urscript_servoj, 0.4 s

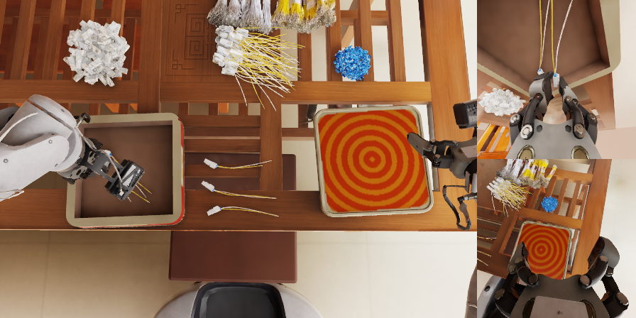R joints -87 -73 113 -118 -57 -24 66, 455 -343 176, 78 22 -58, 27 -96 1, 121. L joints -9 -35 31 -96 74 -56 -16, 383 314 67, 0 0 -100, -87 50 0, 9. Camera 234 16 878, 21 0 -98, 2 -100 0
servoj([-1.5190, -1.2658, 1.9662, -2.0632, -0.9948, -0.4191, 1.1492]) # right
rq_move(0) # right
servoj([-0.1542, -0.6066, 0.5385, -1.6814, 1.2898, -0.9820, -0.2810]) # left
rq_move(236) # left

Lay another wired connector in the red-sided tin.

servoj([-0.0752, -0.6641, 0.5570, -1.6027, 1.3413, -0.9055, -0.2346]) # left
rq_move(255) # left
